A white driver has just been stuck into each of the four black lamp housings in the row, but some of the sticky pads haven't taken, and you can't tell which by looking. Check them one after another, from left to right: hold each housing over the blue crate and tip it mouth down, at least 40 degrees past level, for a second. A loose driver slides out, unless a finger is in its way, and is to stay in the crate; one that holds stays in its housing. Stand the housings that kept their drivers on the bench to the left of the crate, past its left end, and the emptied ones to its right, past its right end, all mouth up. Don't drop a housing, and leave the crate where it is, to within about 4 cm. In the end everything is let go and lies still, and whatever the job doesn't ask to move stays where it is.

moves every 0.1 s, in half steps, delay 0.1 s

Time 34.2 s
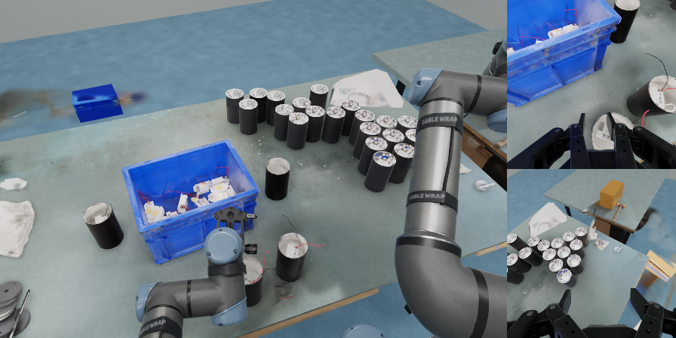C546 R646637442531581550581505442087 L480726383502587550600500496037

L491518453
L495510474
L499504487
L500502494
hold
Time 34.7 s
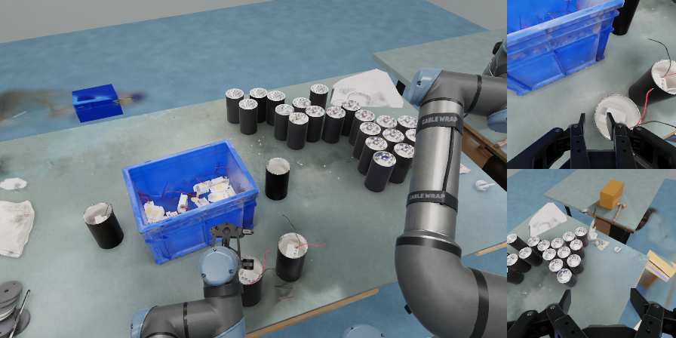C546 R646637442531581550581505442087 L479728377502587550600500496037

hold
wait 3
L500516506
L498534510
L499564519500498500494
L499590523500498500494
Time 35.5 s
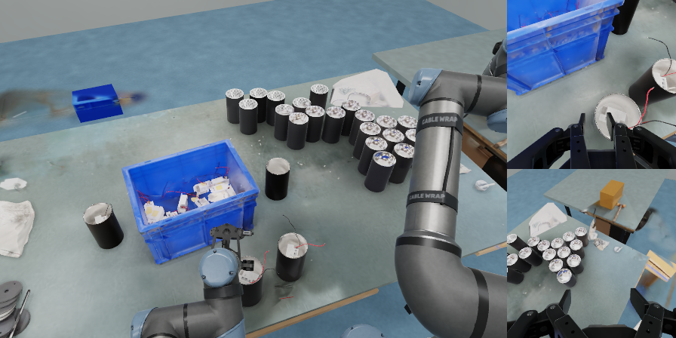C546 R646637442531581550581505442087 L479730377502587550600500496037

L499594523500498500491
L499592523500498500491
L500568515500500500467
L500546511500500500470
L500526506500500500471
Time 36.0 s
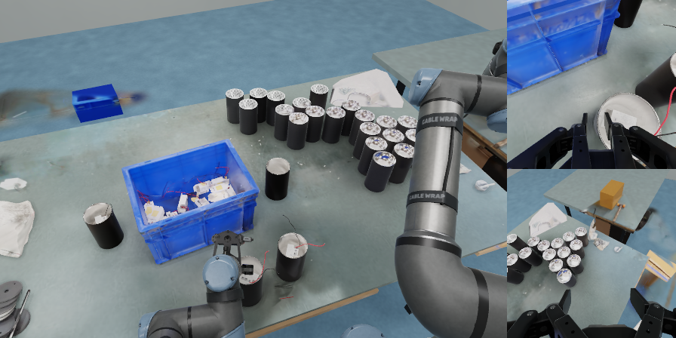C546 R646637442531581550581505442087 L479743381502587550600499497028

L501512503500500500473
L499506502500500500482
L500502500499500502493
L500484500499500502493
L501466498499500502493
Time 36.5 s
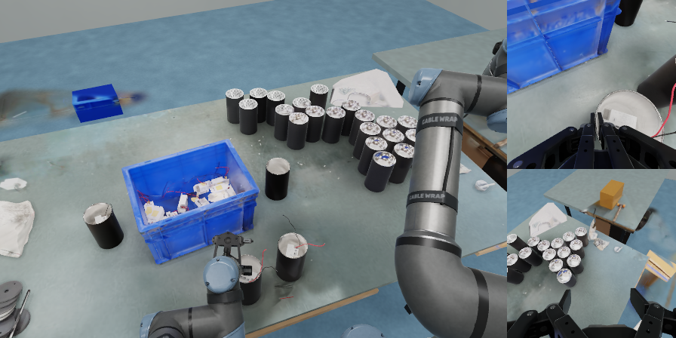C546 R646637442531581550581505442087 L479744381502586550600500497007

L501432498
L499400502
L499394502
L499398502
L500424500
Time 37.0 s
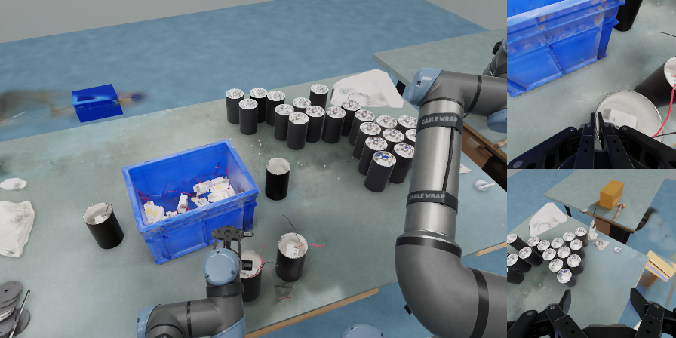C546 R646637442531581550581505442087 L479733381501587550600500497007

L500448500
L500470500
L500482500
L499490502
L499492502
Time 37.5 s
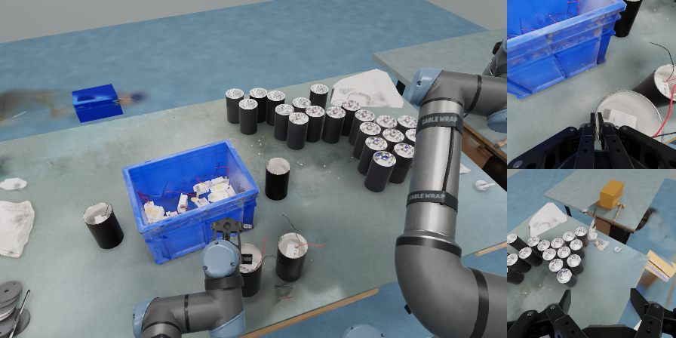C546 R646637442531581550581505442087 L479727381501587550600500497007

L499496502
hold
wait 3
L499486502
L498470504501502503493
L497432507503504508493
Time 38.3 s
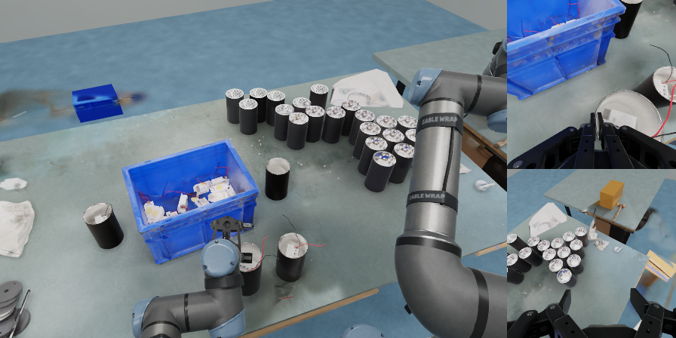C546 R646637442531581550581505442087 L479726381501587550600500497007

L493400512504506512493
L485362526508510523493
L478332539509514532493
L464322563514520545493
L454320583517524554493
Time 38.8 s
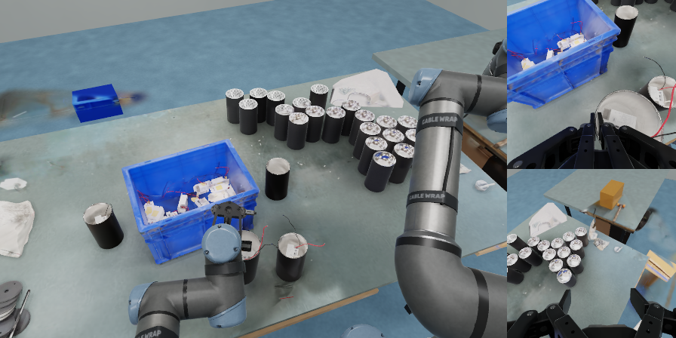C546 R646637442531581550581505442087 L477708385495584553599511492007

L441336603519528564493
L432350619521530571493
L426366634523532576493
L421382643523534581493
L418396648524536583493
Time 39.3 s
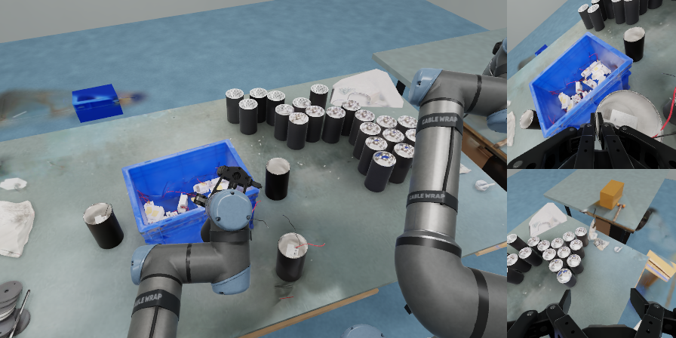C546 R646637442531581550581505442087 L467685402476573564587546481007

L417406652526536584493
L416416654526536586493
L413422655527536587493
L414426653529536587493
L416426649529536589493
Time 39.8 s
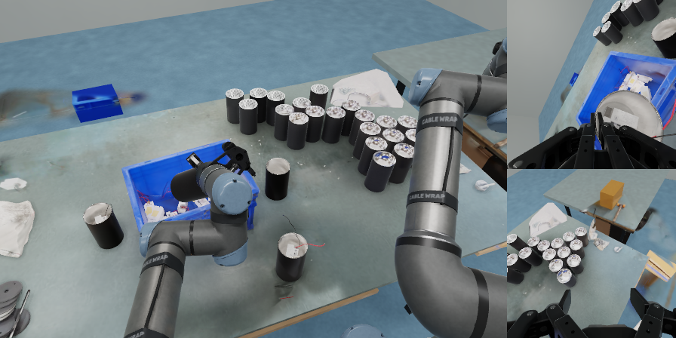C546 R646637442531581550581505442087 L455671425463548579554581476007

L418428644532536591493
L422428639534536592493
L428428630536536592493
L431428623538536593493
L438430611541538595493
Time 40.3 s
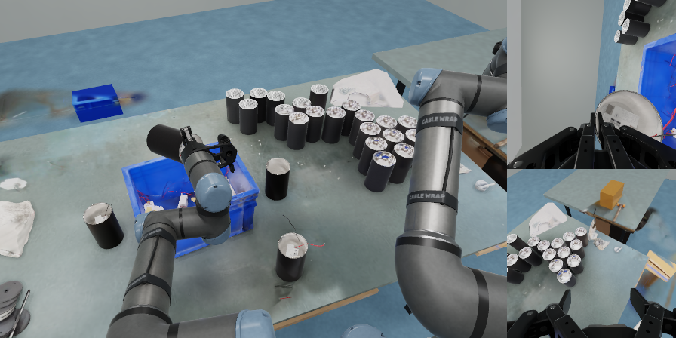C546 R646637442531581550581505442087 L443660447465516592507599486007

L444432600545538596493
L455434583548538595493
L463438569550538596493
L473442551553538593493
L480446537556540592493
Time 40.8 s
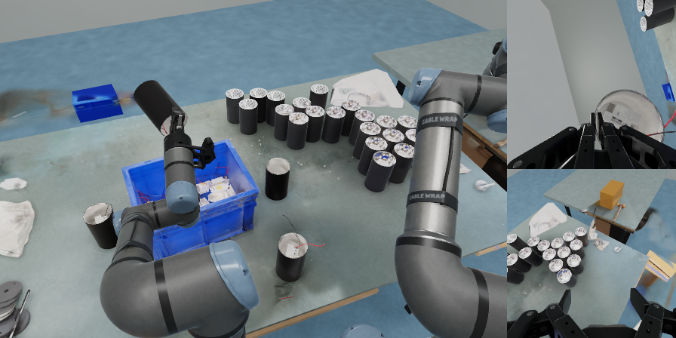C546 R646637442531581550581505442087 L436649461486479597460590514007

L488452525552538584493
L491460516549534576493
L496472509539528563493
L498480506532522550493
L498490504521514534493
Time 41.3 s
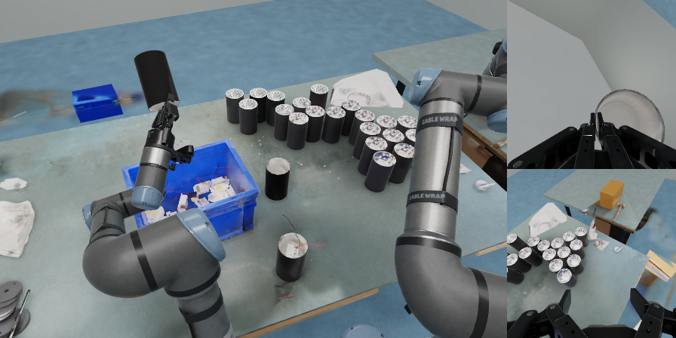C546 R646637442531581550581505442087 L434642464516455588434562543007

L497494503513508520493
L497498501506504511493
L497500501504502506493
hold
hold
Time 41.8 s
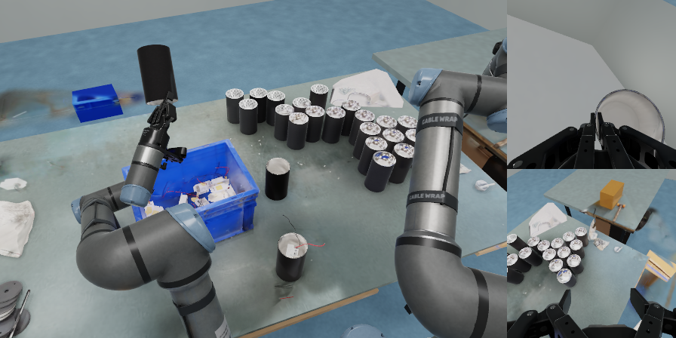C546 R646637442531581550581505442087 L434641465523452585431553549007

hold
hold
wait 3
L512504503497498492493
L522508505493496486493
L547514506486492471493
